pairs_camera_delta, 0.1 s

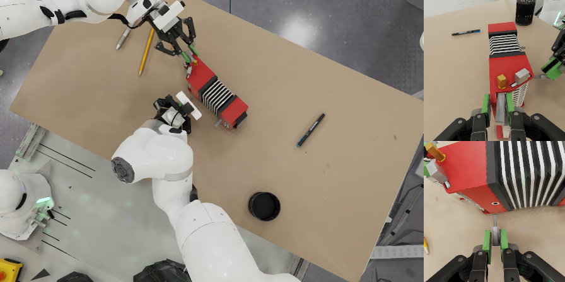R -85 -101 1130, 33 -49 81, 67 72 16, 11. L -60 -247 1105, 60 70 38, -73 68 -9, 20. Camera 1181, 0 -13 -99

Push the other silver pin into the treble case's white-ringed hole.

R: position x=+1 y=-4 z=+1 rotation rx=+0.3 ry=-0.4 rz=-0.3 grip=-11 | L: position x=+0 y=+0 z=+0 rotation rx=+0.0 ry=+0.1 rz=+0.0 grip=-20
